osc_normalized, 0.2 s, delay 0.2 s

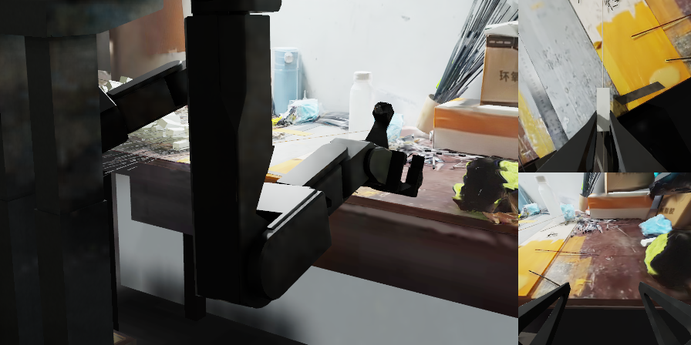R 448 -217 50, 93 2 -37, 2 -100 -1, 99. L 478 119 54, 43 -22 -88, -46 -89 0, 15. Camera -688 -714 384, 80 54 -26, 56 -83 1

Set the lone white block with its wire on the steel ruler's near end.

[0.012, 0.127, 0.010, -0.069, 0.076, 0.183, -0.81, -0.013, 0.149, -0.029, -0.017, 0.006, 0.210, 0.82]
